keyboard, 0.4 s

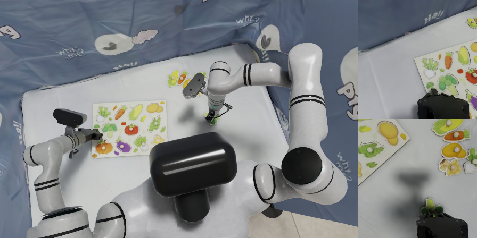R 142 933 270, 9 99 -7, 59 0 80, 12. L -330 935 209, 11 91 40, 96 0 -27, 0. Camera 950, 0 96 27, 100 0 0

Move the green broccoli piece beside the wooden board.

R> a12 r29 s4 q10 x12 L> z2
